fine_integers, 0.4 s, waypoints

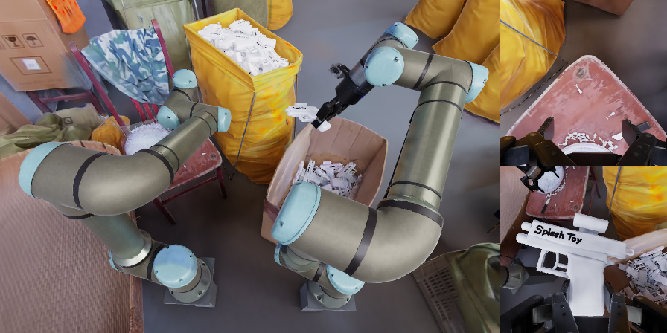R 411 -187 806, -4 44 -90, 65 -68 -36, 47. L 544 286 584, 10 10 -99, -98 20 -8, 88. Camera -189 7 1419, 57 3 -82, 4 -100 -2
41149,-18737,80556,-25305,-9402,-1657,4705,54397,28593,58366,-19076,23158,177,8758

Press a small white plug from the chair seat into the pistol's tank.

41148,-18735,80563,-25298,-9399,-1666,747,56640,29008,47871,-24009,18825,1416,8760
